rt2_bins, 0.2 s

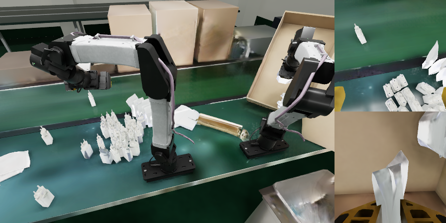R 214 -407 231, 48 -53 -70, -49 50 -71, 14. L 265 442 263, 72 -14 -68, -18 -98 1, 94. Camera -361 305 613, 74 -19 -65, -24 -97 0

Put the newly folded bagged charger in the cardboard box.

0 122 113 122 127 125 121 255 128 128 128 128 128 128 0
